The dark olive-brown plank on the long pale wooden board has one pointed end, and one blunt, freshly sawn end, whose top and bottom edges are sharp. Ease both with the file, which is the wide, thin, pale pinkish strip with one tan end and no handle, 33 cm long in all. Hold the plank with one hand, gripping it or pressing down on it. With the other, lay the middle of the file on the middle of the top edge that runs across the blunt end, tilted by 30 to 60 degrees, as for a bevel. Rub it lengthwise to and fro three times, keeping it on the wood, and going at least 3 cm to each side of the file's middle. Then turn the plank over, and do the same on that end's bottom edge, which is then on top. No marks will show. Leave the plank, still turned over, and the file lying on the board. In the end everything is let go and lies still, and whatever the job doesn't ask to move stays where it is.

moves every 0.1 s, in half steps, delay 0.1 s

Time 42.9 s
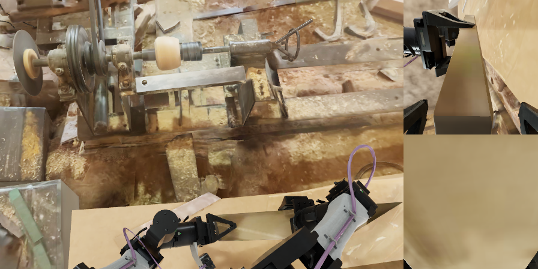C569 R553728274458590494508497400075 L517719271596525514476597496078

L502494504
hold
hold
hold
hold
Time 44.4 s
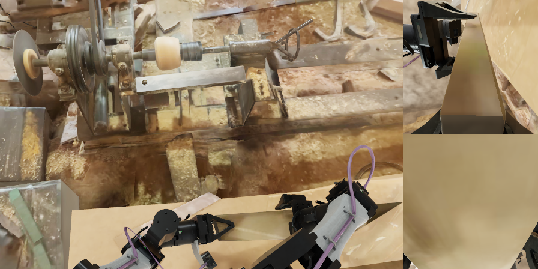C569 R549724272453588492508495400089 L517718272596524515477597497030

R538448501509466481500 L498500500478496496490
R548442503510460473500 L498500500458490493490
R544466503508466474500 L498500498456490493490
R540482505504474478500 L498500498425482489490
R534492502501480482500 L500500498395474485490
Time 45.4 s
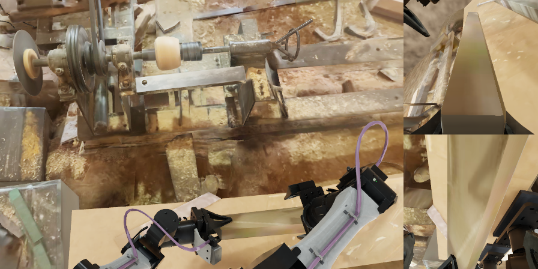C569 R555707277466594496527505404089 L517719272595525516502550413030

R520528525492498495500 L502492496344464473490
R520530527492498495500 L504488494346464471490
R518530529492500495500 L504484494348464469490
R516530527492500495500 L506480496350464467490
R516530529494500496500 L506478498350462467490
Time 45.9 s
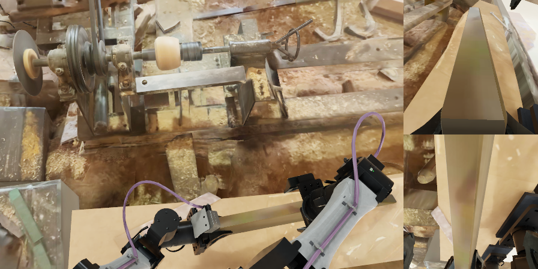C569 R555707281467594495527504404089 L517720272595528515526457414030

R518532523494498496500 L506478500352462470490
R519532517496498496500 L504480502352460471490
R519544513494498500500 L504482504369464475490
R517554511494498502500 L504486504387468478490
R517554511494498502500 L502490506423478485490
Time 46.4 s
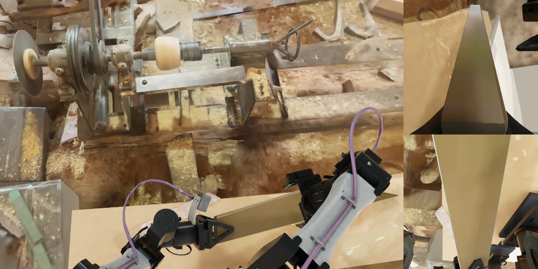C569 R554708283465594495527504404089 L517718271596525513527405484030

R517556509496496502500 L502492506455486491490
R518560507496496502500 L502494504480492497490
R518564507494496502500 L500496504492496499490
R520564507494496502500 L500496504
R522564508496496500500 L500496504
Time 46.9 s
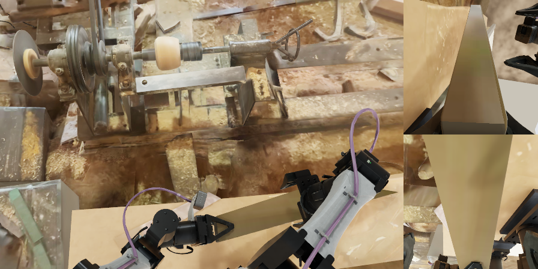C569 R553711284460591492527503404089 L517718271596525513524403505030

R522562506496496500500 L500496504
R520562505496494498500 L500498504
R524558508496494496500 L502498504
R524554508498494494500
R525552510500496494500
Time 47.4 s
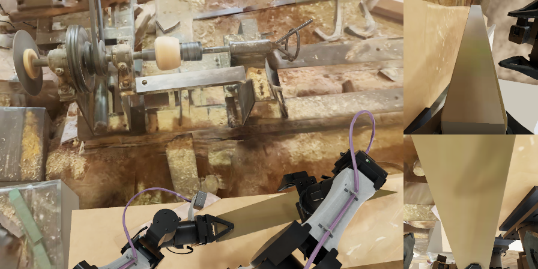C569 R552713283457590490527502404089 L517718271596525513524403506030

R525550510501496492500
R525550510501496492500
R527550510501494492500
R529546512503496490500
R533534516505496486500
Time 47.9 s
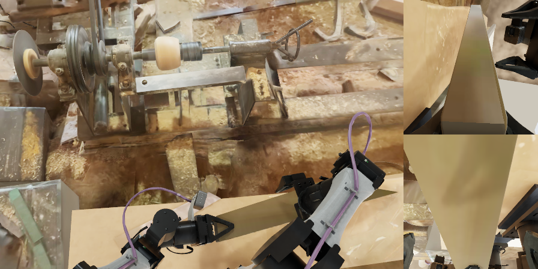C569 R552716282454588487528500404089 L517718271596525513525403505030

R531522516507498484500
R525514516507498486500
R519510513507500490500
R511506509504500494500
R506502504
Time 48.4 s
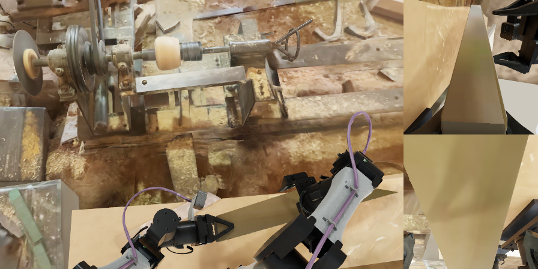C569 R555719284460591489529501404089 L517718272596525513525403504030

hold
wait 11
R496500500498498502500
R492500499
R492506501
R492512501500498500500
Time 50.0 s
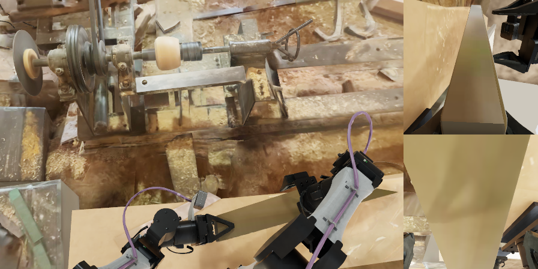C569 R555719284460591489529501404089 L517718272596525513525403504030

R492514501
R492518501
R496518506
R495520508
R497516510504498494500
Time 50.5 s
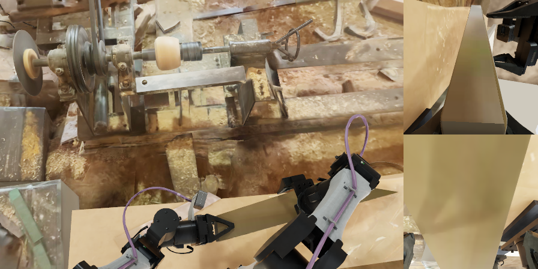C569 R554722282458590487529500404089 L517718272596525514525403505030

R497516512504498494500
R497516512504498494500
R495518510504500496500
R495516510
R493516510
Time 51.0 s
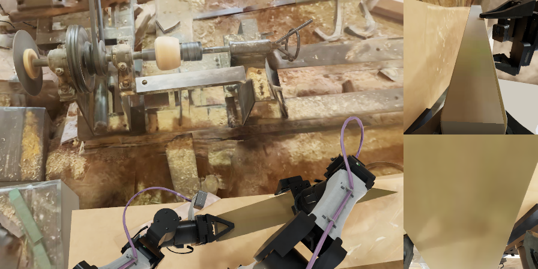C569 R553725282458590487530500404089 L517718272596525514525403505030

R491516509
R489516507502500496500
R491516507
R495510512504500496500
R497504512504502496500
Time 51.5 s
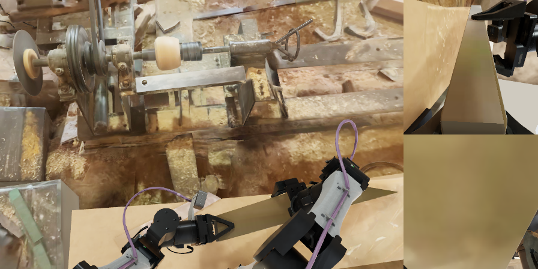C569 R551728281458590486531499405089 L517718272596525514525403505030

R499502512504502496500
R499500512504502496500
R499500512504502496500
R499500512
R499500510
R500500506
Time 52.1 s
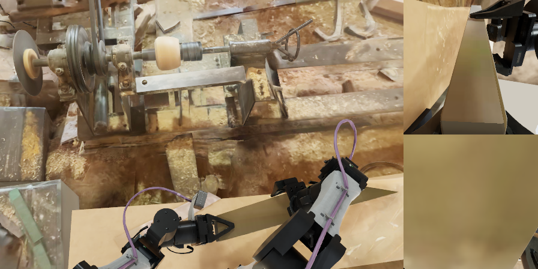C569 R551728282459590487530500405089 L518718272596525514525403505030

hold
hold
R500496502
R500496500
hold
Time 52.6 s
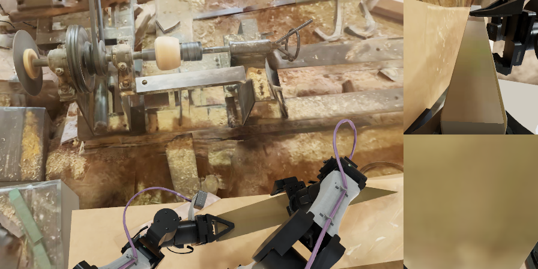C569 R551728283459591488530500404089 L518718272596525514525403505030

hold
R498500498500500500460
R498500498500500500460
R498500498498498500460
R500500498498498500460
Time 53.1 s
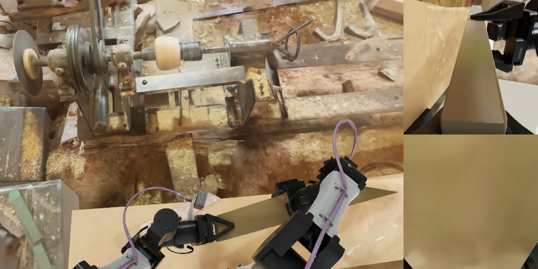C569 R551728283459591488529501404075 L518718272596525514525403505030

R500500498498498500460
hold
L498498500500500498535
L498498500500500498535
L500498496500500498530
R498490500 L500510478494510502500
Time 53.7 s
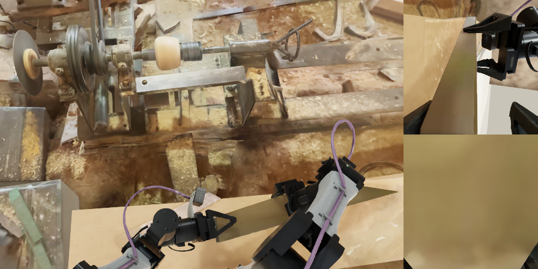C569 R551730283461591487530500405075 L518716275595523521523403501064

R498488500 L498514472490512501500
R498488500 L498514474490512501500
R498488500 L498514474490512501500
R498488500 L498516472490512503500
R498488500 L496520476490510505500
